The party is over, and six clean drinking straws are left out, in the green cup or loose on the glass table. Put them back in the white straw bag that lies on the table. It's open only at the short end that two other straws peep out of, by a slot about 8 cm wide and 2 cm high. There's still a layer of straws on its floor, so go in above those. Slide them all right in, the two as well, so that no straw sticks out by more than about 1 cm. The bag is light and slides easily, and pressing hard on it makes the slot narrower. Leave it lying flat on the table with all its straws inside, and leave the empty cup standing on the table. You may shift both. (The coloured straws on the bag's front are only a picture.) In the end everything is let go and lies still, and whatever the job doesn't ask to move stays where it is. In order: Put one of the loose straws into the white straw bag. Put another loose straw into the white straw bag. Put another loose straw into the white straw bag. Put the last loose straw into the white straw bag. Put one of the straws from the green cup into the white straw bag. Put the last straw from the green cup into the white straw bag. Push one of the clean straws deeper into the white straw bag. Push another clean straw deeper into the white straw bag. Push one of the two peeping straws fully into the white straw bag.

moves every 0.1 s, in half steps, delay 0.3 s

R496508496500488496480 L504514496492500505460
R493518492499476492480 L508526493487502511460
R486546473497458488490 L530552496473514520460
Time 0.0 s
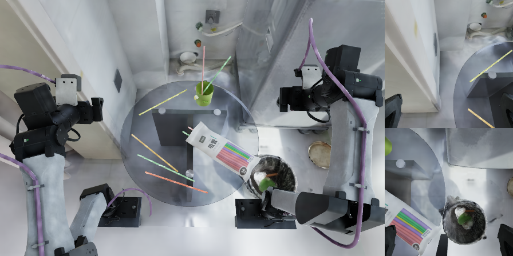C563 R580638345498589546600502501090 L421638345503556583600499497090

R481564455495444484500 L548576499462526527475
R475588432491432483500 L567604513448542534485
R476602424489424481500 L572618523443552538500
R476614418485422481500 L563616534443554538500
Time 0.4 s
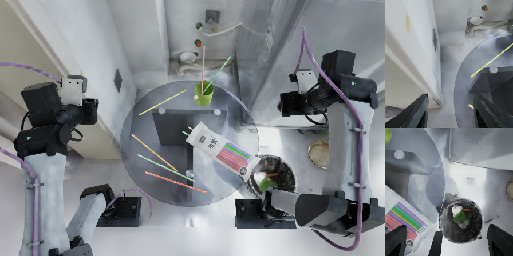C563 R580642344497590544600499509070 L423640345502560580600502496041

R476618418483422481500 L549600541448554536500
R476618422485424483500 L527578546454550533500
R476618424485426483500 L518570551458548531500
R479614435489434485500 L509570547456546529500
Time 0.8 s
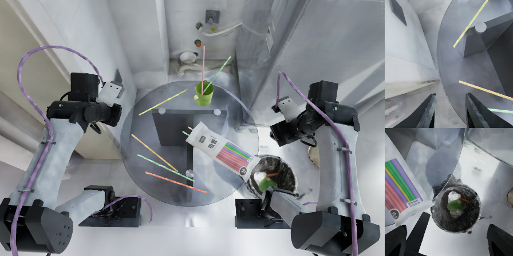C563 R576663329491595531589493545070 L437663350510585551592511464026

R480612447493442484500 L507572540452546530500
R486600467495460490500 L505570536452544528500
R490590479498478494500 L502570532450544528500
R495564482494490498500 L505568538456540525500
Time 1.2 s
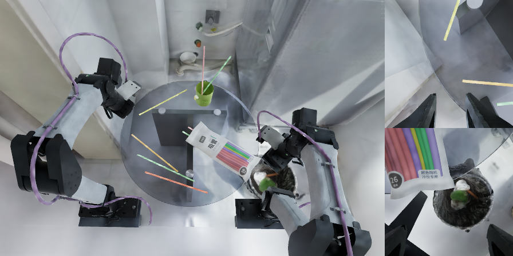C563 R573681317489598519572495570070 L440675359507595530582512444026

R494546476490494501500 L507568542460538523500
R497522480490496501500 L509570537471528516500
R497512484492496501500 L508572531479520512500
R497506486494496500500 L504558504482512507500
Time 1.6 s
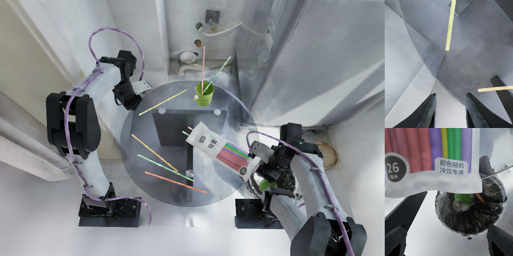C563 R571698311489599513561496579070 L442689372497600507566507425026

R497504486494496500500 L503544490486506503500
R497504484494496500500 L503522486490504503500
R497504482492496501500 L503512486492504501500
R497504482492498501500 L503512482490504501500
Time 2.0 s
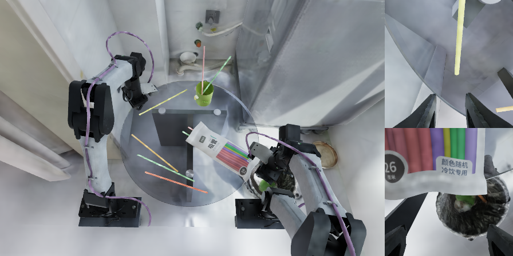C563 R571699310489599513560496580070 L443700378492600499559503419026

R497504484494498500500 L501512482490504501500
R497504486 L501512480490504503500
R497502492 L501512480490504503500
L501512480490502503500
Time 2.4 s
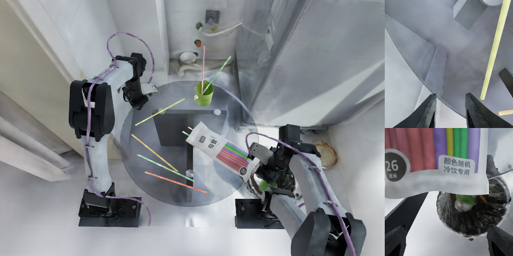C563 R570699310489599511560497580070 L443701379492600499559504419026

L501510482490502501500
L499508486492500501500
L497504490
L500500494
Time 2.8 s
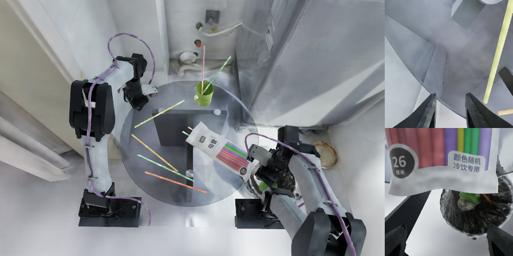C563 R570700308489599509559499581070 L444701378492600498558503418026

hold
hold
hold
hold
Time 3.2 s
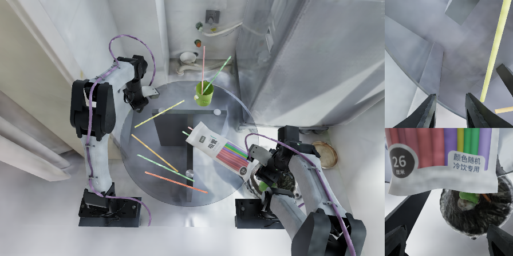C563 R570700308489599509559499581070 L443702376491600495558501418026

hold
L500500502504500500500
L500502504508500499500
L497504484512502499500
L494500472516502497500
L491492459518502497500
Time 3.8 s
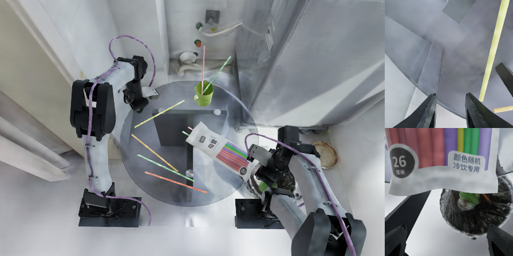C563 R570700308489599509559499581070 L443703375491599494558500418026

L491482463522504496500
L495496484522502496500
L498516500518502497500
L501522516514502497500
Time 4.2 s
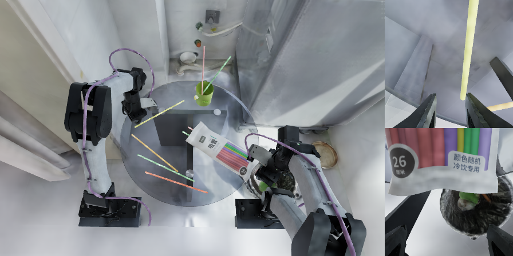C563 R570700308489599509559499581070 L441708364491599490557497418026

L501522516512502499500
L501514516508502499500
L501514510504500500500
L501508510
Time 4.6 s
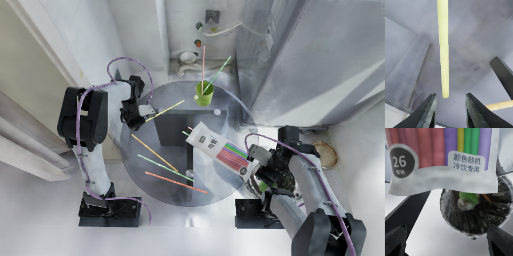C563 R570700308489599509559499581070 L440711359491599493557499418026

L501506508
L501506508
L501506508
L501506508
